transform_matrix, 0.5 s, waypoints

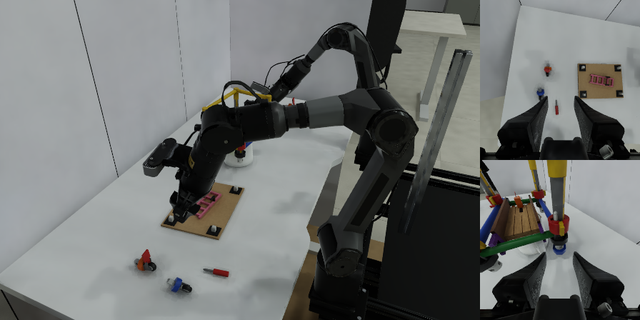R 405 -182 71, 42 79 -44, 88 -48 -1, 47. L 290 382 175, 39 -5 -92, 11 -99 10, 47. Camera -31 842 643, 34 -77 -55, -91 -41 0
right matrix: 0.220 0.880 0.422 0.405 0.383 -0.475 0.792 -0.182 0.897 -0.013 -0.441 0.071; gripper: 0.047
left matrix: 0.913 0.106 0.395 0.290 0.135 -0.990 -0.047 0.382 0.386 0.096 -0.918 0.175; gripper: 0.047

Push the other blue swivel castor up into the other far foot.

right matrix: 0.220 0.880 0.422 0.405 0.383 -0.476 0.792 -0.182 0.897 -0.013 -0.441 0.071; gripper: 0.048
left matrix: 0.940 0.199 0.275 0.282 0.209 -0.978 -0.005 0.421 0.268 0.062 -0.961 0.113; gripper: 0.048
